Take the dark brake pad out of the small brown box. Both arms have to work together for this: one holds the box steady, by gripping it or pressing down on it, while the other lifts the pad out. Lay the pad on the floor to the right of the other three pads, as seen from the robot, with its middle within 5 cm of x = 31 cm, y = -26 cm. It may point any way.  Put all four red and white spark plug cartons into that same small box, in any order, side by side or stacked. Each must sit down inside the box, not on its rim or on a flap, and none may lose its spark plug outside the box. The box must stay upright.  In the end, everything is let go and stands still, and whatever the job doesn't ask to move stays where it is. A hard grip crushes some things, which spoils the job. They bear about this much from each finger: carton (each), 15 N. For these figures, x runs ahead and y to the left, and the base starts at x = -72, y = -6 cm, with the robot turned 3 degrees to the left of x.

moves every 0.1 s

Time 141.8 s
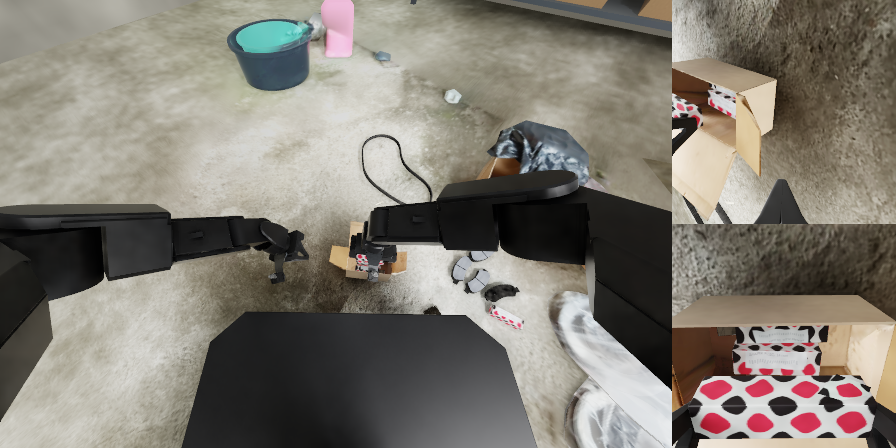C559 R525663320499600500401499513086e572560303 L477653316558582497418558503000e405556289

R503503502
R501502500
R500502499
R499502499
hold
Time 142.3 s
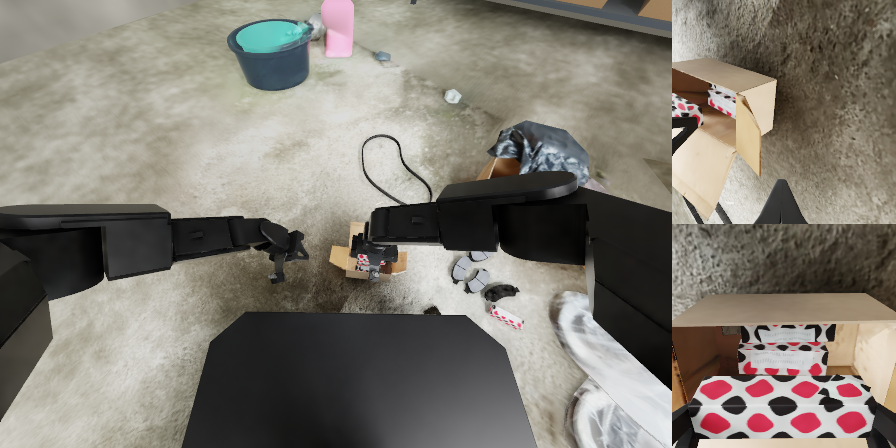C559 R526664320500600500401500513086e571561302 L477653316558582497418558503000e405556289

hold
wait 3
R498511501
R497521502500498500500
R500526500
R504524499
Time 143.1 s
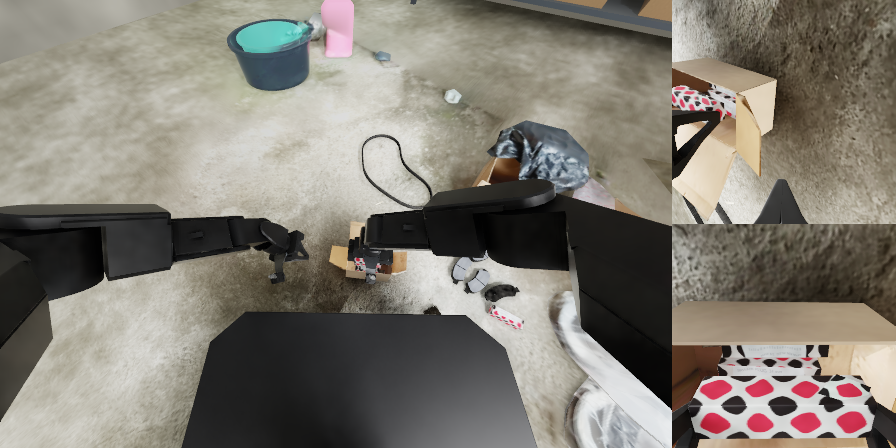C559 R523671320499600500401499511086e566564301 L477653316558582497418558503000e405556289

R506516502
R505513502
R502511501
R501511498
R501509497
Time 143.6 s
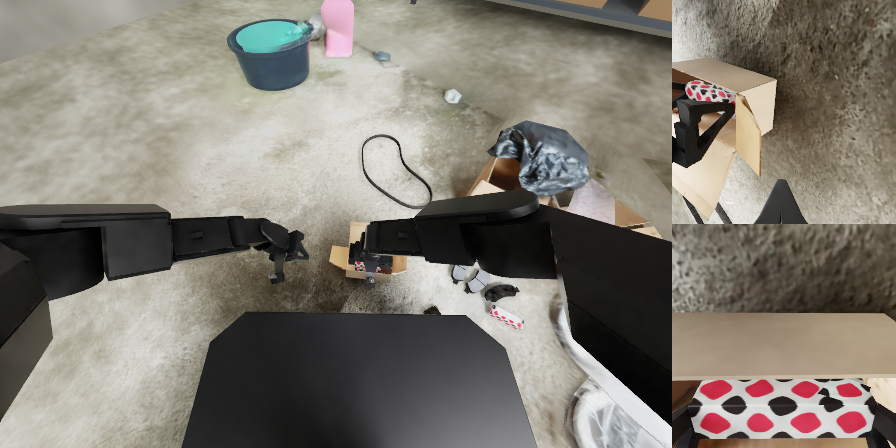C559 R524677320500600500401500512086e563568299 L477653316558582497418558503000e405556289

R502507498
R502507498
R501508497
R501508497
R501505498
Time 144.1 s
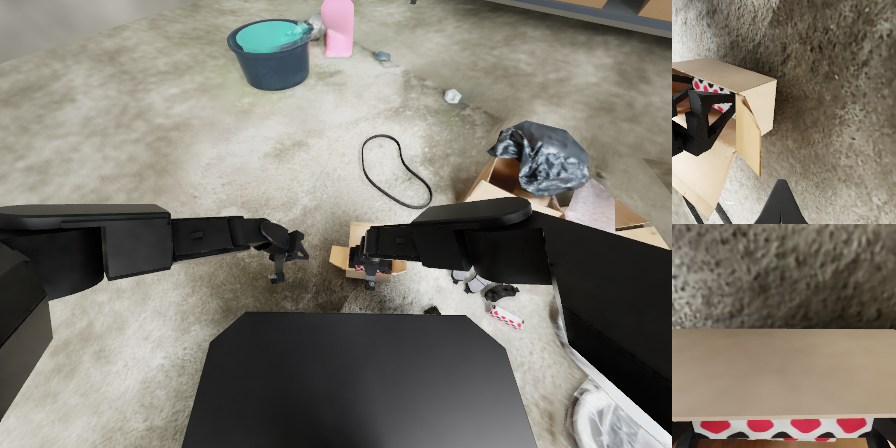C559 R524680318500600500401500512086e562570298 L477653316558582497418558503000e405556289

hold
hold
hold
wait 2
R501500501500500500514
R501500501500500500514
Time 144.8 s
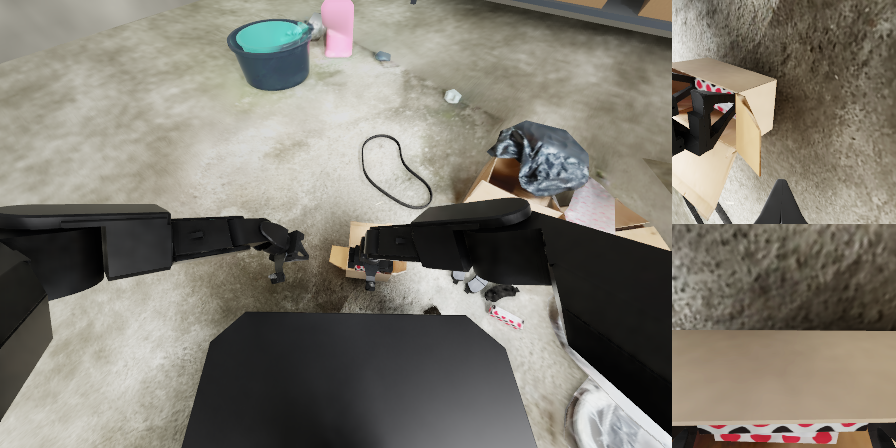C559 R524680318500600500401500512094e562570298 L477653316558582497418558503000e405556289

R501500501500500500509
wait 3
R501495503
R500490504
R498479507
R496470510
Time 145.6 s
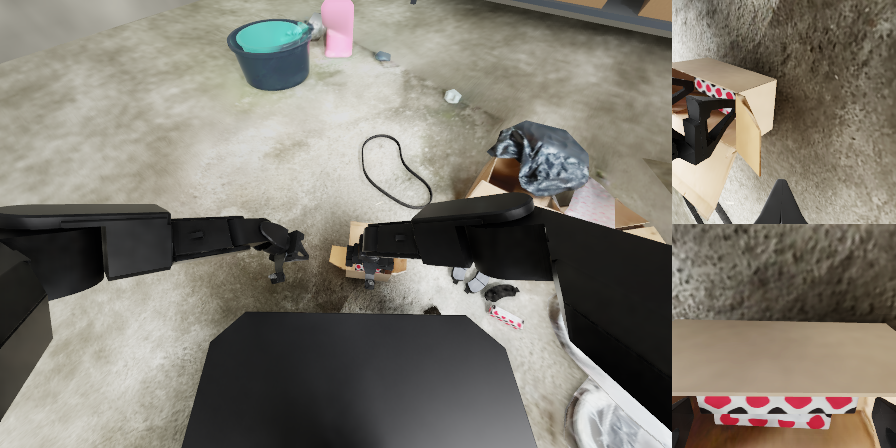C559 R524676320501600501401501510098e564567299 L477653316558582497418558503000e405556289

R504457509
R510447505500502502500
R523442499500503503500
R533443496500503504500
R551462490500504503500
